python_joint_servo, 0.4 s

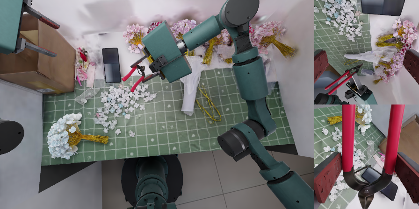R joints 159 -113 81 45 58 -96 78, 477 4 251, -22 82 -54, 66 53 54, 50. L joints -155 -107 86 -70 -21 126 -112, 550 230 331, 1 -48 -88, 100 -8 6, 74. Camera 287 -20 661, 19 -5 -98, -8 -100 4
right.servo_j([2.782, -1.964, 1.412, 0.789, 1.009, -1.680, 1.356])
right.gripper.move(0.050)
left.servo_j([-2.708, -1.874, 1.506, -1.216, -0.367, 2.195, -1.955])
left.gripper.move(0.074)

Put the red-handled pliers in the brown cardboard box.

right.servo_j([2.568, -2.022, 1.448, 1.144, 0.872, -1.509, 2.050])
right.gripper.move(0.045)
left.servo_j([-2.753, -1.948, 1.370, -1.190, -0.563, 2.201, -2.049])
left.gripper.move(0.075)
